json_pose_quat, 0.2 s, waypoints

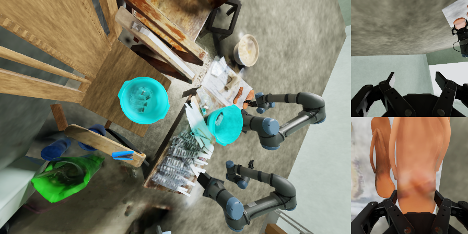R -388 -673 95, 0 0 -100, -100 0 0, 80. L -468 -24 417, -61 -73 -31, 73 -67 15, 88. Camera 928 -11 1202, -42 -7 -91, -80 -44 40
{"right": {"position": [-0.388, -0.673, 0.095], "rotation": [0.000, -0.707, 0.707, 0.001], "gripper": 0.080}, "left": {"position": [-0.468, -0.024, 0.417], "rotation": [0.289, 0.756, 0.284, -0.513], "gripper": 0.088}}

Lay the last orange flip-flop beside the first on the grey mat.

{"right": {"position": [-0.386, -0.673, 0.091], "rotation": [0.000, -0.706, 0.708, 0.000], "gripper": 0.040}}
